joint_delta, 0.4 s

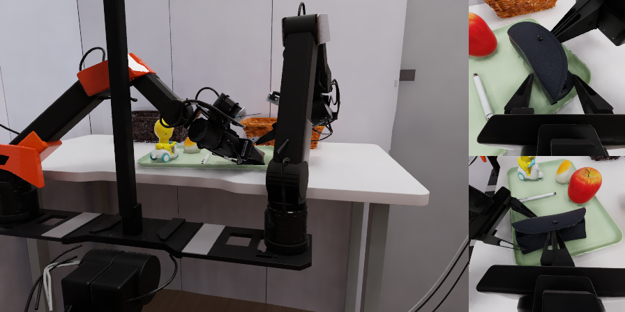R joints -13 106 -53 44 62 -100, 258 -235 61, 12 87 -48, 99 -14 -1, 0. L joints -83 140 -97 -6 49 -30, 207 -213 27, 79 -40 -46, -44 -90 2, 72. Camera -630 -373 210, 95 22 -21, 23 -97 0

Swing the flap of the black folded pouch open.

R561502424549501519500 L501503497510496502499
